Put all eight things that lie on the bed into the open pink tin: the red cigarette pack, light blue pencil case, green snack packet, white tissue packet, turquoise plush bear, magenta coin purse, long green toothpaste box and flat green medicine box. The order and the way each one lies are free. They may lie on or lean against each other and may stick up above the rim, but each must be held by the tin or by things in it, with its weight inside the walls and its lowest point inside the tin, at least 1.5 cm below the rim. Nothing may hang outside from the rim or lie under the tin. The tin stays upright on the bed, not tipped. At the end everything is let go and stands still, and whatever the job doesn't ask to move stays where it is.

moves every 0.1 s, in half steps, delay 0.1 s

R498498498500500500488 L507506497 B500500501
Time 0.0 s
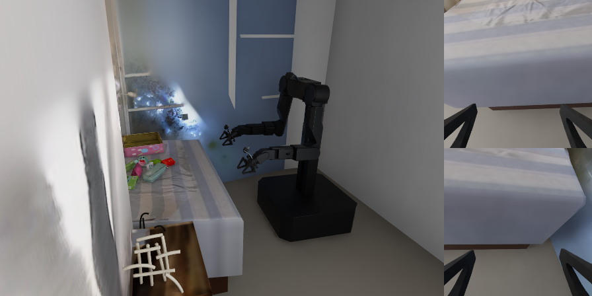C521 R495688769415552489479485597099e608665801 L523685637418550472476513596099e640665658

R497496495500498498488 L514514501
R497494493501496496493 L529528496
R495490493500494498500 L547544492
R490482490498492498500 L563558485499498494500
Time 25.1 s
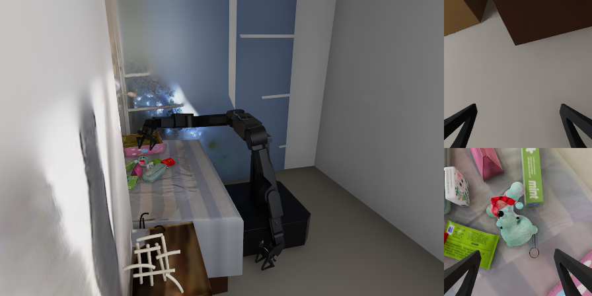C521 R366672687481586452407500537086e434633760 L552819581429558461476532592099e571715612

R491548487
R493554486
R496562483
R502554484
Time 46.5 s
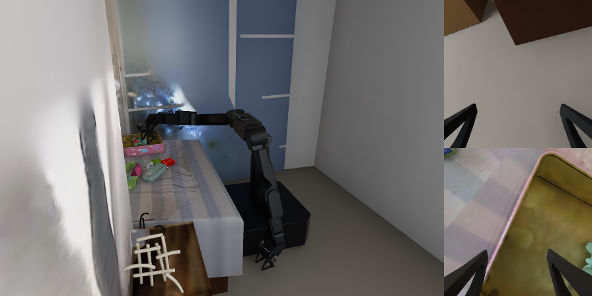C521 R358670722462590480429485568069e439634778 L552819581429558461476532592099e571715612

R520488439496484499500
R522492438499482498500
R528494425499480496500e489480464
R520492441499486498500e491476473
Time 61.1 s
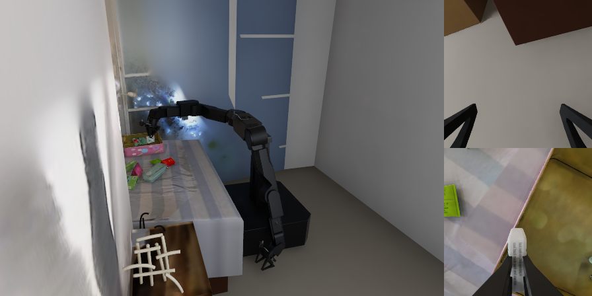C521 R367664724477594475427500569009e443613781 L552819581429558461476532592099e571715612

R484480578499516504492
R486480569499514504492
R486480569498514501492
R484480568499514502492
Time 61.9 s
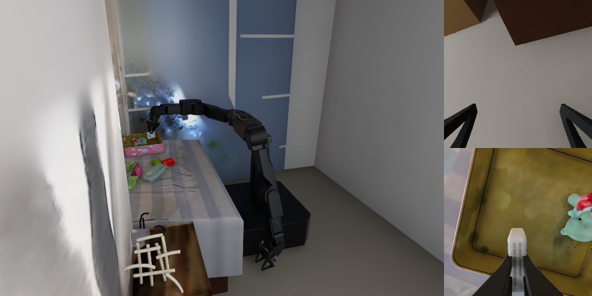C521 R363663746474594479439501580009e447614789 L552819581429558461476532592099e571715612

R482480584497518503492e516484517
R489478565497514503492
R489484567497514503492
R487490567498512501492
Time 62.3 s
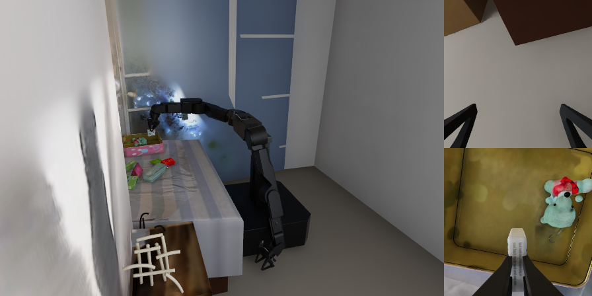C521 R361663758472594483446500584009e449612791 L552819581429558461476532592099e571715612

R483494582498516501492
R487496567498516501492
R492512564498514501492
R492530564498512501492
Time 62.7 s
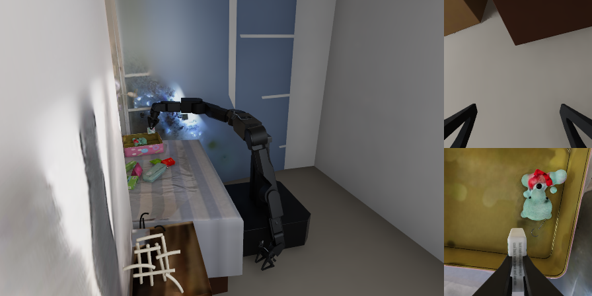C521 R358662769470594484452499588009e449613792 L552819581429558461476532592099e571715612

R491544576498516499492
R499534562499514498492
R501538546499510498492
R498544531498506499492
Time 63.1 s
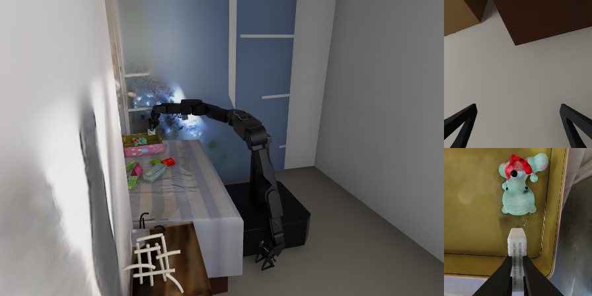C521 R356668778469594485457500590009e448616792 L552819581429558461476532592099e571715612

R499556529501506498492
R501540521
R501526513
R500524506
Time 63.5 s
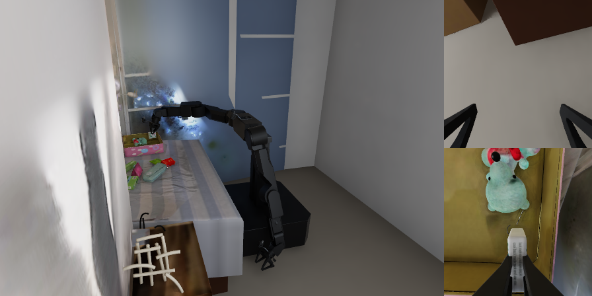C521 R356676782469594486460500592009e448619792 L552819581429558461476532592099e571715612

R502530507
R502528507
R502520507
R501512504
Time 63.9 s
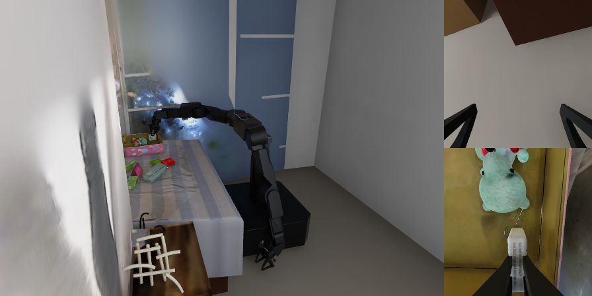C521 R356681783468594486460500592009e447621792 L552819581429558461476532592099e571715612

R501512502
R501516502
R501518502
R501516502
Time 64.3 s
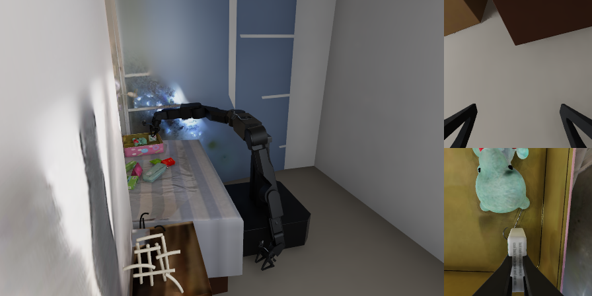C521 R356683783468594486460500592009e447622792 L552819581429558461476532592099e571715612

R499508502
hold
hold
hold
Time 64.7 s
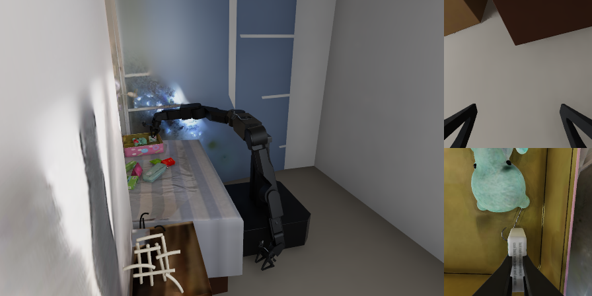C521 R356684783468594486460500592009e447623792 L552819581429558461476532592099e571715612

hold
R502502501500502500522
R502502501500502500522
R502502501500500500518
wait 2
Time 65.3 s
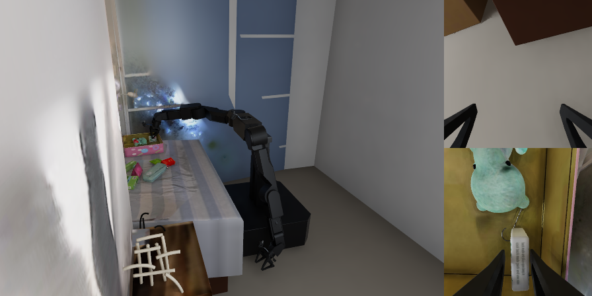C521 R356684783468594486461500592029e447623791 L552819581429558461476532592099e571715612

hold
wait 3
R501492498
R500484500
R499462498
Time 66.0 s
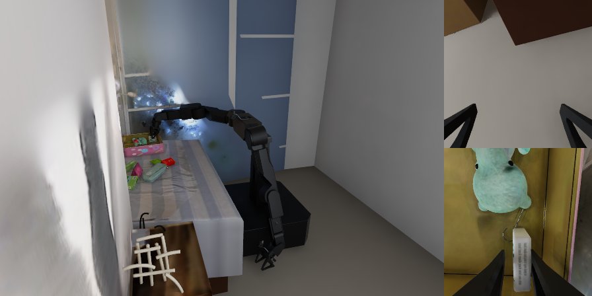C521 R356684782469594486460500592029e447622792 L552819581429558461476532592099e571715612

R499444496
R492422473496494509500
R493420457494488515500
R498440437494484515500
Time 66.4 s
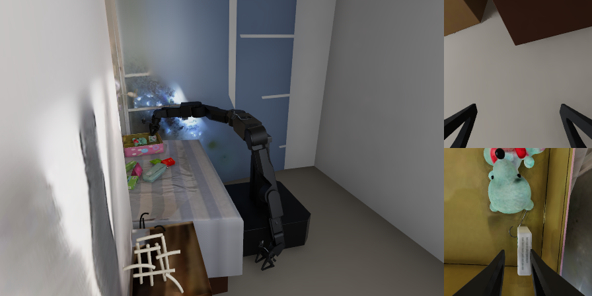C521 R356676780468594486458500591029e448619792 L552819581429558461476532592099e571715612

R499454425494482515500
R498464421495480513500
R496470418492480514500
R494472418492480516500e499510502
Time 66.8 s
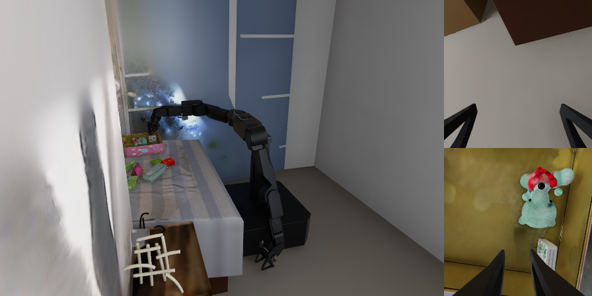C521 R356671767463591480448498586029e449617794 L552819581429558461476532592099e571715612

R498478413494478517500e498514499
R501490434491486510500
R504508437495484505500
R500502428493482511500
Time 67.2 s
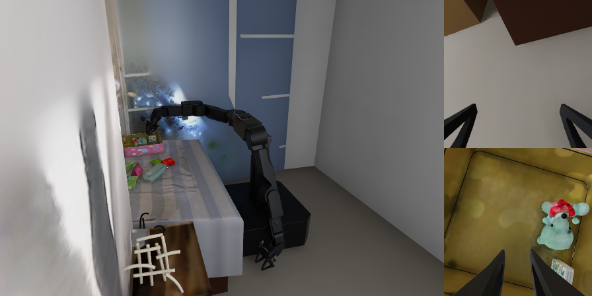C521 R355667756457586473440495580029e449618794 L552819581429558461476532592099e571715612

R498498413493478513500
R503500433494484507500
R501502438494486507500
R499500432491482510500
